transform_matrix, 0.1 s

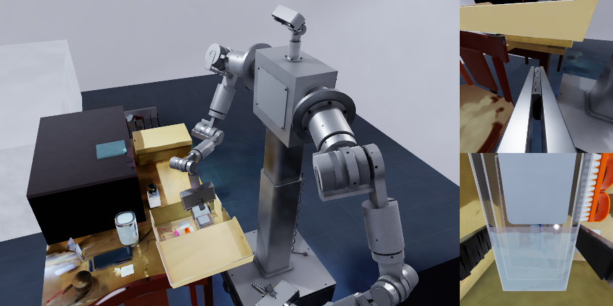R 363 -122 87, -11 6 -99, 99 2 -10, 82. L 283 339 68, 36 -90 -24, -93 -37 0, 0. Base. Camera 702 1112 1333, -30 -77 -56, -93 37 0
right matrix: -0.014 0.994 -0.105 0.363 0.998 0.020 0.056 -0.122 0.058 -0.104 -0.993 0.087; gripper: 0.082
left matrix: 0.085 -0.929 0.359 0.283 -0.221 -0.369 -0.903 0.339 0.972 -0.003 -0.237 0.068; gripper: 0.000
base: 0.000 0.000 0.000

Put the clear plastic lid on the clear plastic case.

right matrix: -0.015 0.995 -0.103 0.364 0.998 0.021 0.057 -0.122 0.059 -0.102 -0.993 0.081; gripper: 0.078
left matrix: 0.087 -0.929 0.360 0.283 -0.221 -0.370 -0.902 0.339 0.971 -0.001 -0.238 0.068
base: 0.000 0.000 -0.001
